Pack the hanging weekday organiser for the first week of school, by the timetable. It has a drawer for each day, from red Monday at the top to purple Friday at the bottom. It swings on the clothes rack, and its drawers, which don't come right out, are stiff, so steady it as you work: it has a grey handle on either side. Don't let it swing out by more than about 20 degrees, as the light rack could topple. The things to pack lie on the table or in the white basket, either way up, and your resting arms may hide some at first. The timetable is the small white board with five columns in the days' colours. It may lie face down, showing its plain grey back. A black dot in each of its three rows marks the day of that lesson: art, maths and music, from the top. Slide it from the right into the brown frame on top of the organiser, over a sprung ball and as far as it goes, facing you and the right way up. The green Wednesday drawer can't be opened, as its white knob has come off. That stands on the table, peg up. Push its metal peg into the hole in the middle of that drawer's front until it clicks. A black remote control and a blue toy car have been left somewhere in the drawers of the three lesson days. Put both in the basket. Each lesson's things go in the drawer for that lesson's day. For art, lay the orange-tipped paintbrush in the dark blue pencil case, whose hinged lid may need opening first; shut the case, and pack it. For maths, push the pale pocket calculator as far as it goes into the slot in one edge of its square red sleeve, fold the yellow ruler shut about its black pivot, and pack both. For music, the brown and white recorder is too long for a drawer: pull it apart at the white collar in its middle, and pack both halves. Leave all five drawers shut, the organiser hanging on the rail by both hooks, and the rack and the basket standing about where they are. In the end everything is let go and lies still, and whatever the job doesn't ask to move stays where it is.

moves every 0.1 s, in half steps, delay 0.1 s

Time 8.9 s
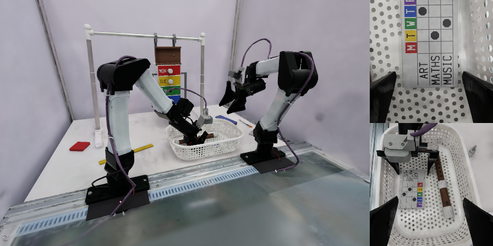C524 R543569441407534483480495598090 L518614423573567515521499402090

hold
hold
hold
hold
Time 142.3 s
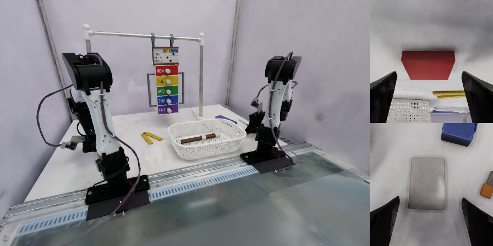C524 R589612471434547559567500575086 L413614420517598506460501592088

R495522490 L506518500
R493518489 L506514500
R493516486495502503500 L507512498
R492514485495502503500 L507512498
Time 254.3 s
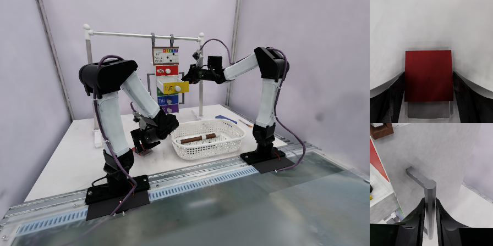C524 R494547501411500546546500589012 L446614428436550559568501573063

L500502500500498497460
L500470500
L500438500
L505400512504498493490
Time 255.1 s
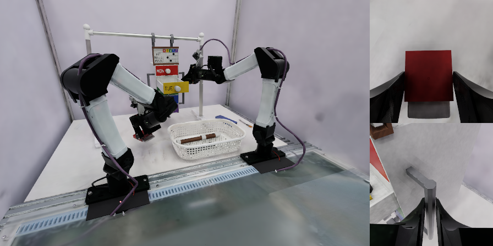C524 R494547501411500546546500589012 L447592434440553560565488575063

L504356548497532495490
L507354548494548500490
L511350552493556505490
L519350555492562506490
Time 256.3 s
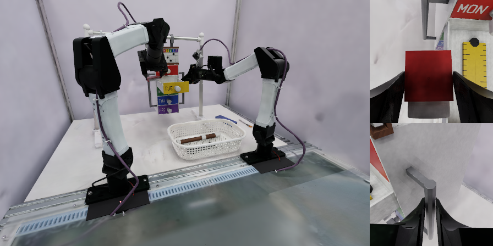C524 R494547501411500546546500589012 L466535461476555580595495531063

L550474516504500508490
L553466521509498505490
L559462524512498502490
L574456531513498500490
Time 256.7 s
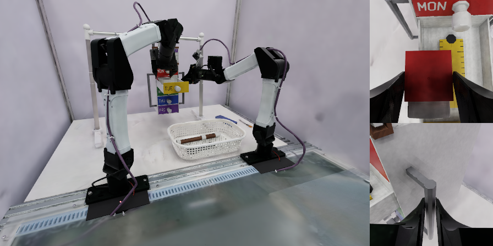C524 R494547501411500546546500589012 L475534465476555580596501528063

L562466523511498499490
L533478510508496499490
L504484498508492499490
L494476495510492498490
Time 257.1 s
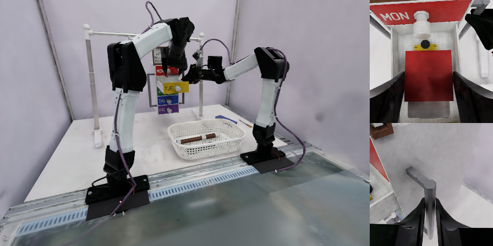C524 R494547501411500546546500589012 L483533468478554581597502525063

L497472497511492496490
L498490496511494496490
L500508497511494496490
L500526500511496496490
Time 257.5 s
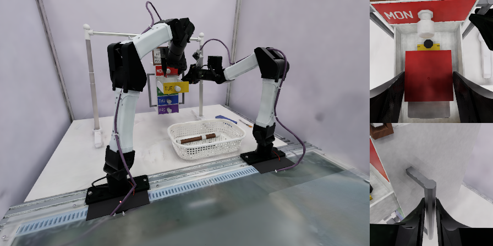C524 R494547501411500546546500589012 L482536468475554580596504528063

L502520501514496493490
L506494505519498487490
L506478505523498485490
L506476505522498487490
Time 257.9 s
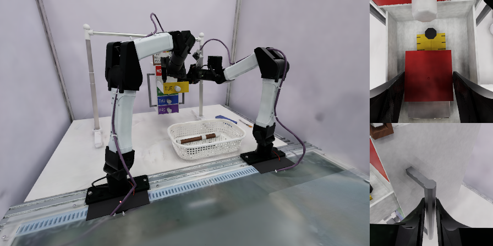C524 R494547501411500546546500589012 L482544467474556579596506528063

L506482502518498489490
L505482504516498490490
L505486504513498490490
L504492501512498492490
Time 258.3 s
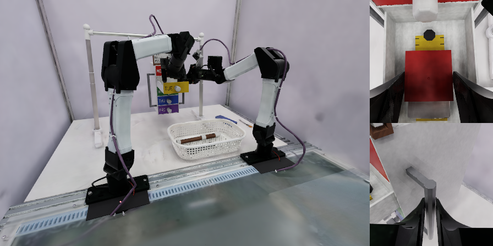C524 R494547501411500546546500589012 L482545468474553581596503528063

L506498500511498493490
L506500500508500494490
L504498498507500495490
L504498498505500497490
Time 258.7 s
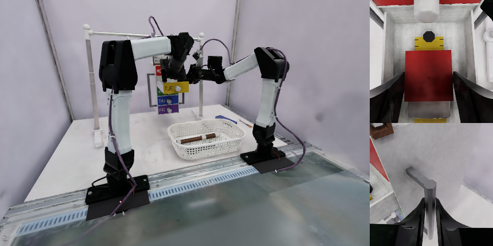C524 R494547501411500546546500589012 L482545468475551582596501529063

L505498497
L505498494
L504498493
L504498493
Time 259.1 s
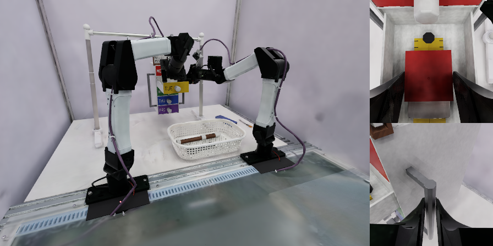C524 R494547501411500546546500589012 L482545469474550582596501529063

L504496493
L502496494
L504498495
L503498497
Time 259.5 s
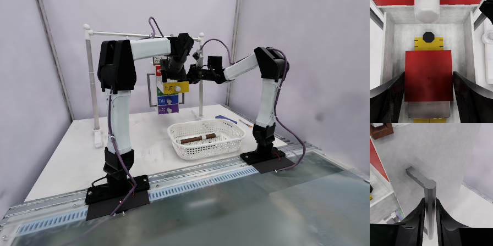C524 R494547501411500546546500589012 L482545468475550583596500529063

L503498497
hold
hold
hold
L500498500498500499515
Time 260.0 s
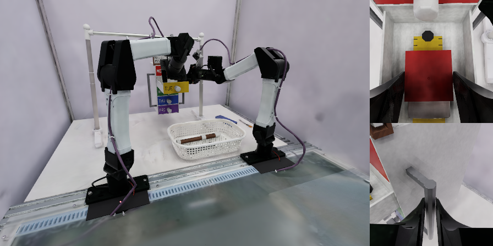C524 R494547501411500546546500589012 L482545468475550583596500529063

L500498500498500499515
L500498500498500499514
L502496501
L500494503
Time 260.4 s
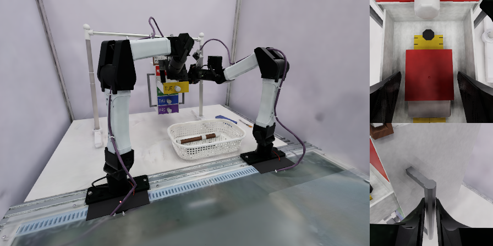C524 R494547501411500546546500589012 L482546467475551583596500529076

L500494503
L500494503
L502470504
L500448503
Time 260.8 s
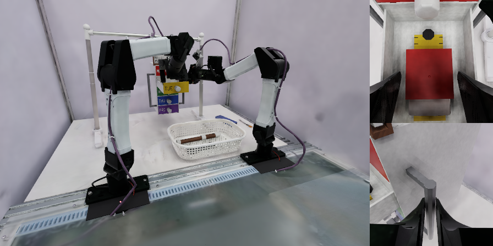C524 R494547501411500546546500589012 L482544467476551582596499529076

L503430500503500500500
L504440495
L510472467500498500500
L519494443504496495500
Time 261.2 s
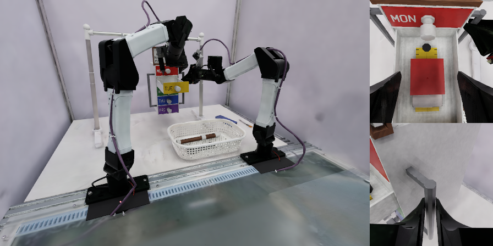C524 R494547501411500546546500589012 L483528467479546586596492528076

L521506426506494492500
L514492415516490487500
L506474416524486481500
L503474416528484479500
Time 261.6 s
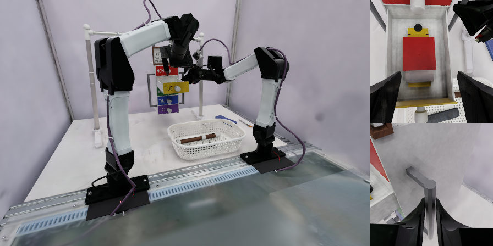C524 R494547501411500546546500589012 L489529453483545587596486526076

L508482420531482476463
L511492425531482476463
L510498438529480478472
L508524454531480476500
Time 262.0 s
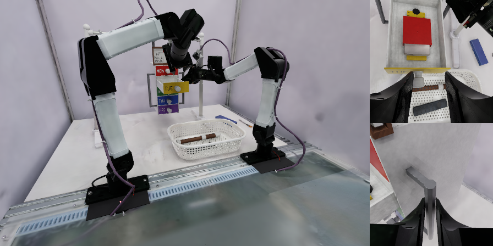C524 R494547501411500546546500589012 L493527438487537592593472524040

L500546469532478475500
L497562476531480479500
L498550490529482478500
L500534503527484478500
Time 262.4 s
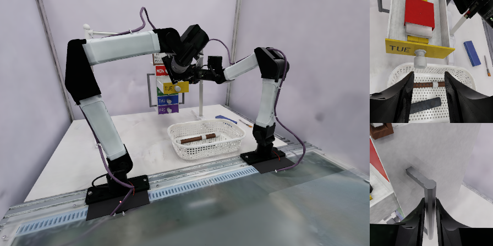C524 R494547501411500546546500589012 L493536432486529595589462525040

L498528509523486483500
L498522509519488487500
L499520507516490490500
L498518506514492493500
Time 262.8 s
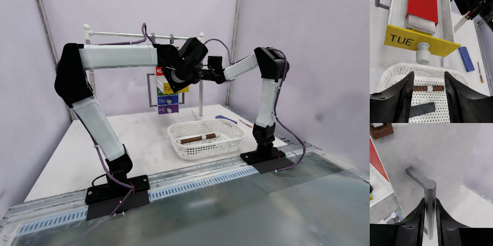C524 R494547501411500546546500589012 L493541432485524596585454525040

L496518505512492495500
L496520505511494496500
L495520503510494498500
L496520502508494499500
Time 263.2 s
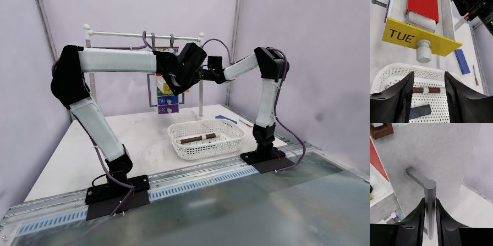C524 R494547501411500546546500589012 L494543432485521597583449524040

L495514503507494504500
L493510502506494505500
L493510502505494507500
L492510501504494508500
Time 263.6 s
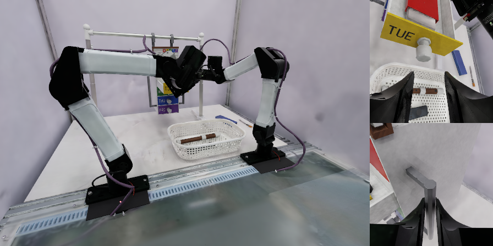C524 R494547501411500546546500589012 L494544432485520597581447524040

L490510499504494508500
L490512499502494510500
L492512501502496507500
L494508500502498507500
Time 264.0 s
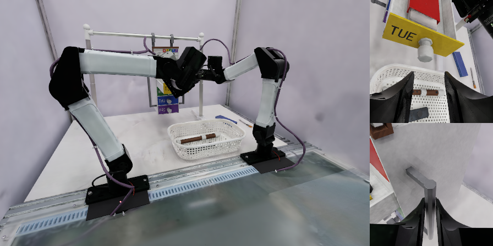C524 R494547501411500546546500589012 L493545432483519597582448524040

L497504500
hold
L500496500
hold
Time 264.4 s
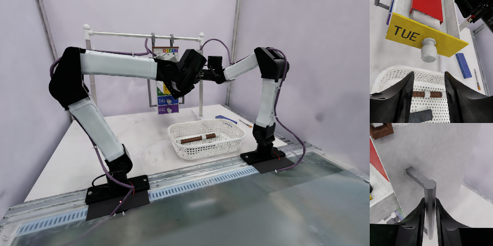C524 R494547501411500546546500589012 L493545432482518597583450525040

hold
hold
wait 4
L500506513
L496510523500498500500
